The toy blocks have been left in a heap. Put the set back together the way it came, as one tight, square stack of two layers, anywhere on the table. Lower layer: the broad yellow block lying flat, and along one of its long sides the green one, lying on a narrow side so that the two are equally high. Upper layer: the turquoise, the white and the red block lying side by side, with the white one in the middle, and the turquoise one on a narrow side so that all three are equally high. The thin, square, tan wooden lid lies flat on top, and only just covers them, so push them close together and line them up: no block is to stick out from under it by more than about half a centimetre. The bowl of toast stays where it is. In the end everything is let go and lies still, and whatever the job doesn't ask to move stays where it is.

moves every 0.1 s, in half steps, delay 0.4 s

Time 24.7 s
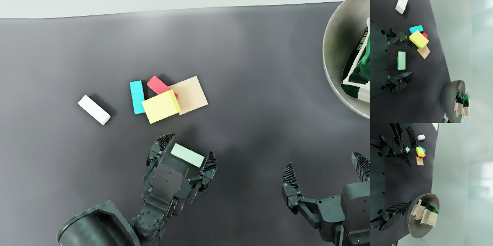C580 R553750280490558581599498515106e572679150 L499789292539555574589500454078e413709206

hold
hold
hold
hold
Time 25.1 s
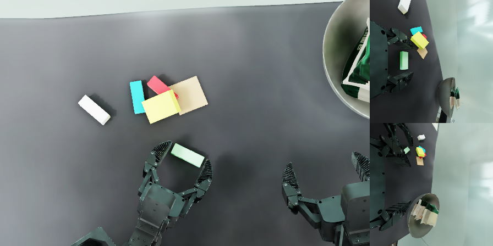C580 R553750280490558581599498515106e572679150 L498790290542543580589500453078e416710203

L496512498
L496520498502500500500
L498520498
L500516500
L500514502
L500514502
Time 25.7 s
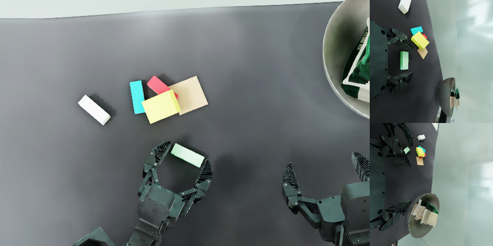C580 R553750280490558581599498515106e572679150 L497792289542542580589500454078e417710203

L502510502
L502508502
L502508502
L502504502500500500480
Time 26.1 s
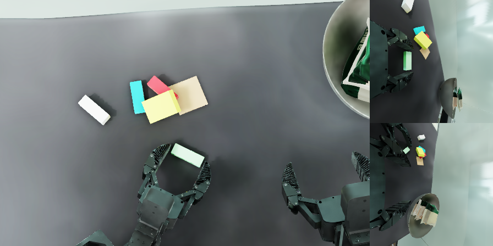C580 R553750280490558581599498515106e572679150 L497795289542542580589500454078e419711203

L502502502500500500480
L500500502500500498485
L500498502500500498492
L500500502500500500492
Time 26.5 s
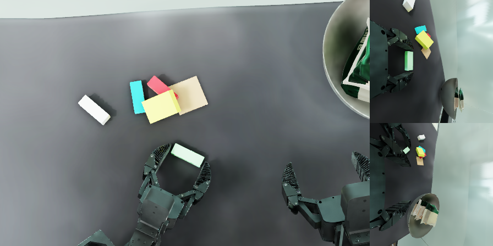C580 R553750280490558581599498515106e572679150 L497797289542542580589500454073e421712204

L500500500500500500492
hold
hold
hold
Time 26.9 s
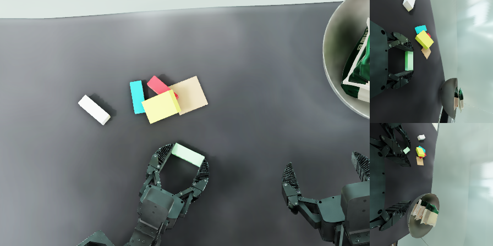C580 R553750280490558581599498515106e572679150 L497797289542542580588499453067e420711204

hold
L500488500
L500476500
L488480499488494507490
L478488497475486513490
L478482503471484511490
L478486503471486511490
L474490505471486511490
L474492507472484509490
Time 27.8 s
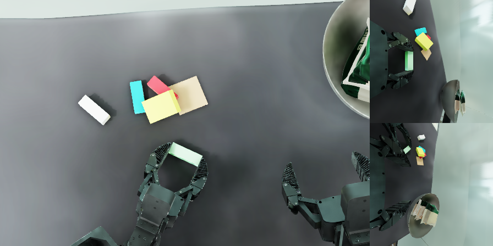C580 R553750280490558581599498515106e572679150 L495794289535552578591501458067e416710203

L473490511472484509490
L476492509472484509490
L477490513472484507490e527510513
L473492511472484507490
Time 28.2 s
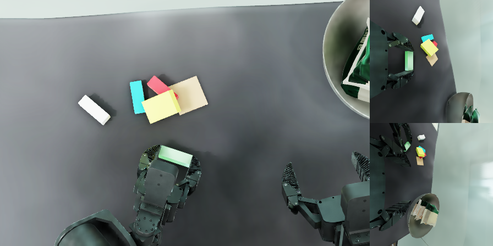C580 R553750280490558581599498515106e572679150 L489794289522571567595500469067e413709204

L471494511470482505490
L471496511470482505490
L471498513470484505490
L471500511470484503490
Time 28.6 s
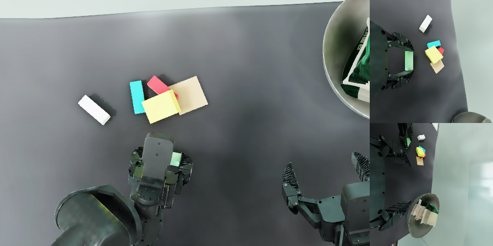C580 R553750280490558581599498515106e572679150 L483793289510586550598500480067e417711208

L469500513470482503490
L470500509468482503490
L472500509468482501490e511492563
L472502509468482499490e499486566
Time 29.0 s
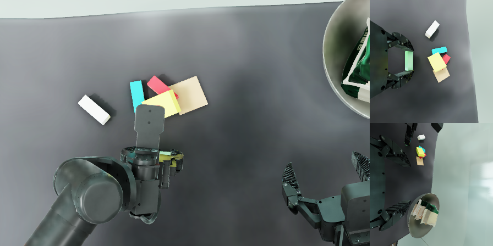C580 R553750280490558581599498515106e572679150 L478793289503596529600500492067e424712215

L464504508470484501490
L470504507468484499490
L476502505468484497490
L476500507468482495490e489468576
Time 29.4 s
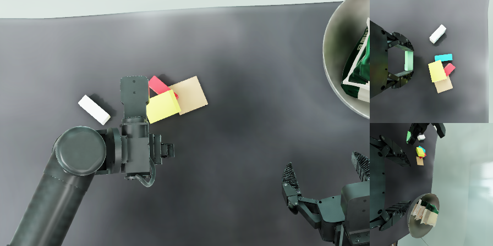C580 R553750280490558581599498515106e572679150 L472793290500600505600500505067e429711226

L476502505468482495490e484460579
L464504506468486499490
L472504503468486495490
L480500503470484493490
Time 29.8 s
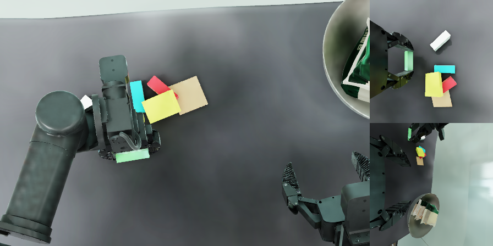C580 R553750280490558581599498515106e572679150 L469794290506598481598497517066e431707240

L486498503480490497490
L490500506494498502490e526448555
L496508504e523468531
L504514498e523472525
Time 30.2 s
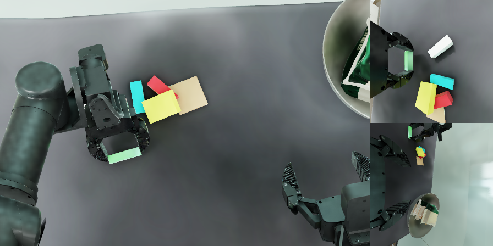C580 R553750280490558581599498515106e572679150 L463795290513591460596498529066e432697256

L510506502
L504506502
L498510500
L498508500
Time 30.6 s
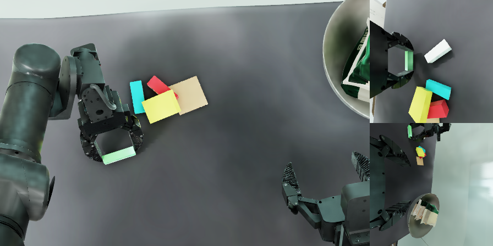C580 R553750280490558581599498515106e572679150 L461797290513590459596500529066e436688266

hold
hold
hold
L500500500500500500514
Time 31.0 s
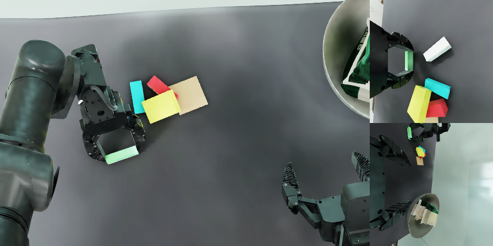C580 R553750280490558581599498515106e572679150 L462798290513591460595500530066e438686268

L500500500500500500513
L500500500500500500510
hold
L500490500514500505500
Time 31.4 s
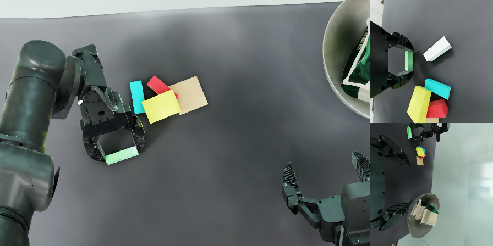C580 R553750280490558581599498515106e572679150 L462798290513591460595500530068e438686268

L500482502526500509500
L502480492538496508500e449638306
L497468486542496510500e452604320
L502456496542498502500e450562360
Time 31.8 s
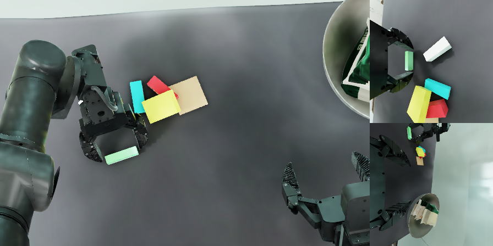C580 R553750280490558581599498515106e572679150 L462797292510591460596501528078e436691262

L524454505539502488500e454532404
L527462517531502483500
L525468527529498485500
L527470529529496485500
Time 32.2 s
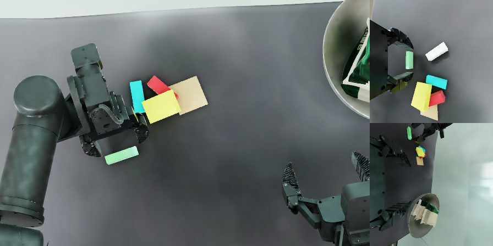C580 R553750280490558581599498515106e572679150 L463792293508598484595497530078e429707239

L527474527529496485500e462498464
L523478525527496487500e459496468
L517486517522498491500
L520488511516498491500
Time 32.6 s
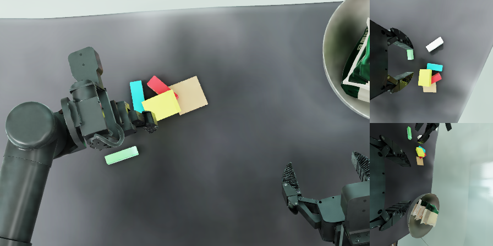C580 R553750280490558581599498515106e572679150 L470784299521598507594478528078e423710226

L508494504508498496500
L504498506506498496500
L508498510508498494500e484496493
L506498508508498496500e484496491
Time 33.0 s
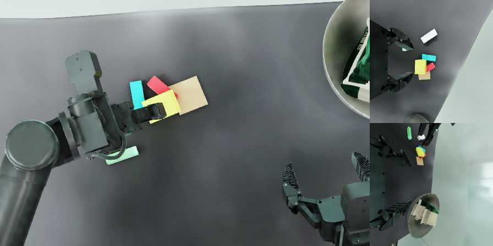C580 R553750280490558581599498515106e572679150 L475780304529593524590465526078e419710221

L506500504508500496500
L510500504508498496500
L506500504506498496500
L508498502504498496500
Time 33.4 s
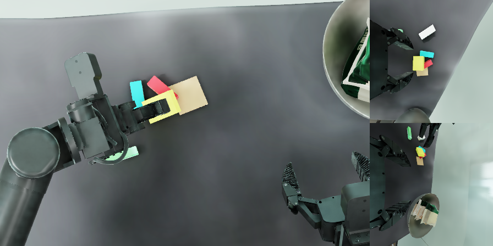C580 R553750280490558581599498515106e572679150 L477779307531590530589461525078e418710219

hold
hold
hold
hold
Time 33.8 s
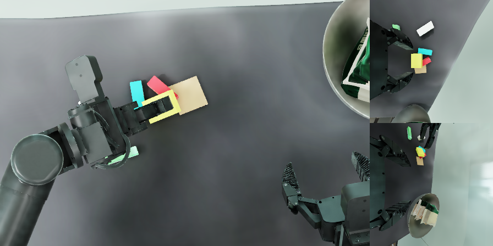C580 R553750280490558581599498515106e572679150 L478779309533587535587457524078e417710217

L504510498
L506518498
L508522498
L508520500
L508518502
